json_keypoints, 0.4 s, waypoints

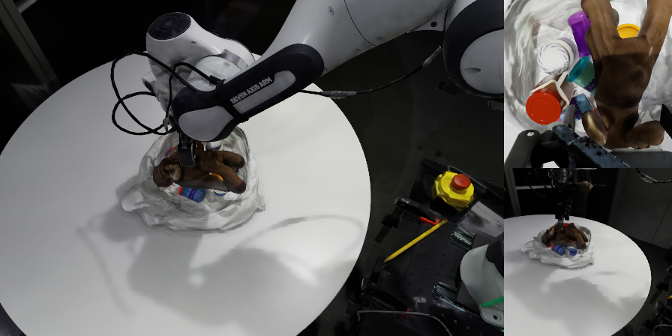R 688 89 146, 3 -2 -100, -51 86 -3, 85. Camera 304 468 866, 28 -47 -84, -86 -51 0
{"arm": {"points": [684.4, 91.0, 266.4, 714.8, 44.0, 148.1, 661.6, 134.0, 144.8]}}

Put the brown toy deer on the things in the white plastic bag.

{"arm": {"points": [677.7, 91.5, 316.6, 704.2, 45.9, 196.7, 650.7, 136.2, 196.5]}}
